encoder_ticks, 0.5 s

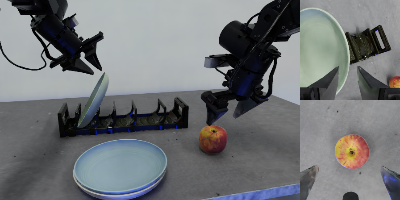R joints 20 71 50 -43 0 1, 271 -202 105, 38 15 -91, 34 -94 -1, 90. L joints -14 111 103 -44 27 -7, 468 97 200, 39 -59 -70, -38 -80 46, 26. Camera -213 88 314, 93 -21 -29, -22 -98 0
2276,2859,2614,1558,2047,2054,90,1891,3313,3222,1544,2360,1963,26

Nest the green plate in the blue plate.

2276,2859,2614,1559,2047,2054,90,1876,3350,3236,1574,2353,1952,26
